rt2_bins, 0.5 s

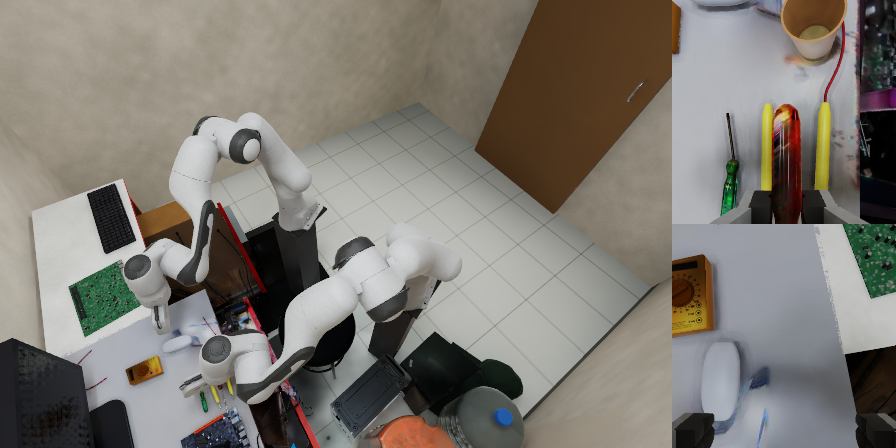R 638 -267 350, 11 -8 -99, -50 -86 1, 78. L 671 11 292, 20 -17 -97, -92 32 -24, 16. Camera 624 441 1429, -46 -36 -81, -62 78 0

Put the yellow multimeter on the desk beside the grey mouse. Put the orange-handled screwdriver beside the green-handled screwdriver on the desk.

0 92 111 137 128 128 128 0 171 60 122 126 119 127 255
